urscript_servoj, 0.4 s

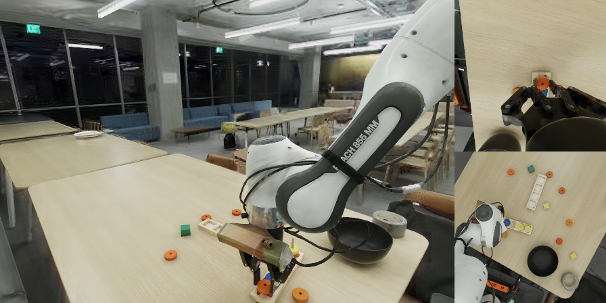R joints 5 10 13 -135 -7 146 104, 486 159 37, 0 0 -100, 99 16 0, 36. Camera 198 563 485, 68 -68 -26, -71 -70 -2
servoj([0.0794, 0.1735, 0.2345, -2.3581, -0.1181, 2.5400, 1.8138])
rq_move(146)

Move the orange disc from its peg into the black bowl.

servoj([0.0779, 0.1197, 0.2436, -2.3501, -0.0719, 2.4517, 1.7787])
rq_move(205)
